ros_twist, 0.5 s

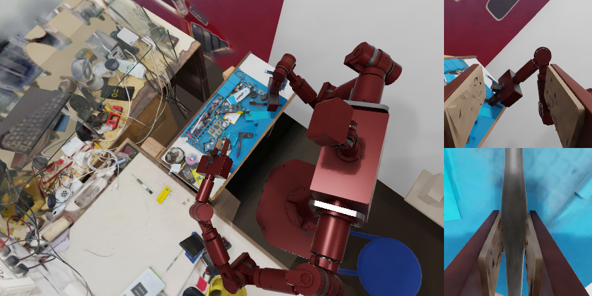R 307 -332 14, 0 0 -100, 28 -96 0, 11. L 426 21 282, 1 -100 0, -70 0 71, 37. Camera 298 379 1438, 10 -28 -96, -94 -35 0

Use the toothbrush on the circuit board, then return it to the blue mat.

right_twist: {linear: {x: 0.000, y: 0.000, z: -0.002}, angular: {x: -0.01, y: 0.00, z: 0.00}}
right_gripper: {position: 0.025}
left_twist: {linear: {x: 0.000, y: 0.000, z: 0.000}, angular: {x: 0.00, y: 0.00, z: 0.00}}
left_gripper: {position: 0.037}
